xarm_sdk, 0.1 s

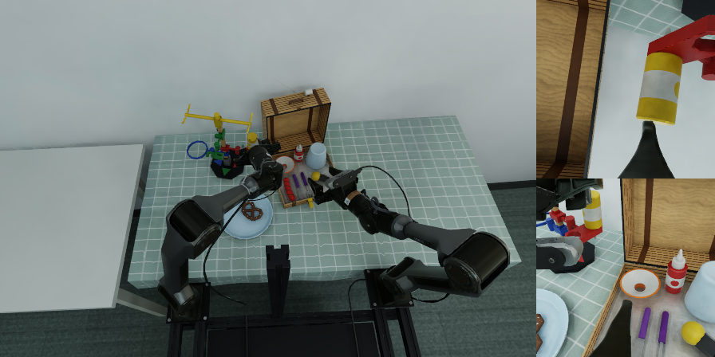R 299 -122 176, 84 45 -32, 45 -89 -6, 71. L 425 81 181, 83 24 -50, -32 94 -8, 47. Camera -155 49 981, 50 -1 -87, -7 -100 -2
right.set_servo_cartesian([299.1, -122.5, 175.7, -169.4, -71.2, 17.0])
right.set_gripper_position(601)
left.set_servo_cartesian([424.8, 80.5, 181.1, -170.8, 59.3, -153.1])
left.set_gripper_position(401)

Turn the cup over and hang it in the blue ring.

right.set_servo_cartesian([336.7, -131.3, 150.8, -173.6, -70.2, 16.9])
right.set_gripper_position(665)
left.set_servo_cartesian([414.9, 88.5, 183.8, -158.6, 53.2, -141.0])
left.set_gripper_position(410)
